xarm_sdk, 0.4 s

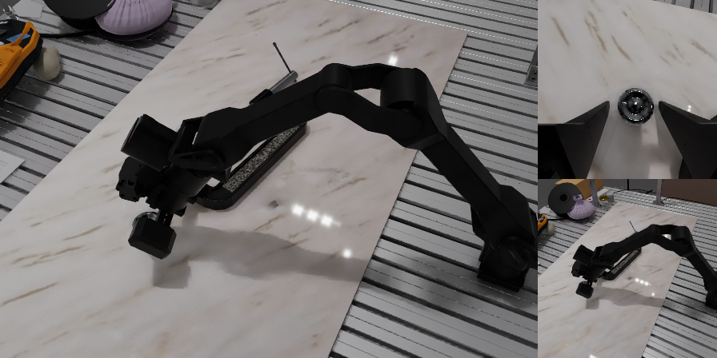R 536 174 22, 54 18 -82, 32 -95 0, 68. Camera 84 564 737, 33 -58 -74, -89 -46 -4
arm.set_servo_cartesian([536.4, 173.6, 21.9, -179.9, -34.7, 18.4])
arm.set_gripper_position(672)

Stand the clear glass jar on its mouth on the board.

arm.set_servo_cartesian([537.0, 173.3, 48.6, -180.1, -41.9, 18.5])
arm.set_gripper_position(677)
